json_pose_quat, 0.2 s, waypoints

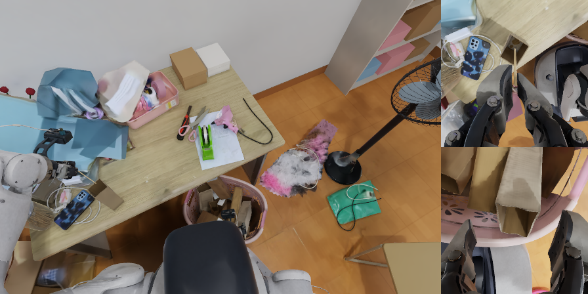R 267 -113 543, 42 -20 -88, 11 -96 27, 80. L 337 454 1132, 37 -4 -93, -11 -99 -1, 3. Camera 48 -29 1874, 47 1 -89, 3 -100 0
{"right": {"position": [0.267, -0.113, 0.543], "rotation": [0.120, 0.967, 0.082, 0.210], "gripper": 0.080}, "left": {"position": [0.337, 0.454, 1.132], "rotation": [0.008, 0.981, -0.056, 0.188], "gripper": 0.003}}

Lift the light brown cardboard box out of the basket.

{"right": {"position": [0.267, -0.114, 0.542], "rotation": [0.122, 0.967, 0.080, 0.207], "gripper": 0.081}, "left": {"rotation": [0.008, 0.980, -0.055, 0.189], "gripper": 0.000}}
